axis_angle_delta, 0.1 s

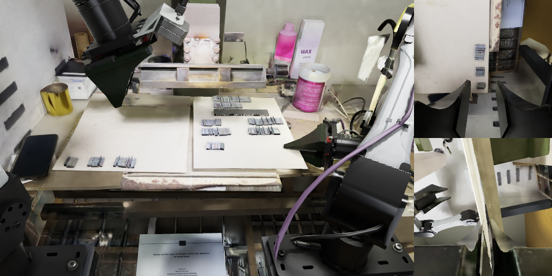R 263 -240 6, 40 91 -13, -20 -5 -98, 8. L 220 90 162, -4 -36 -93, -100 8 1, 34. Camera -246 2 416, 80 -10 -60, -9 -100 4

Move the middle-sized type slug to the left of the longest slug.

right position: 0.0 0.0 -0.6; rotation: -0.05 -0.99 -0.16 0.2; gripper: 3.6
left rotation: 0.13 0.67 0.73 0.2; gripper: 3.2
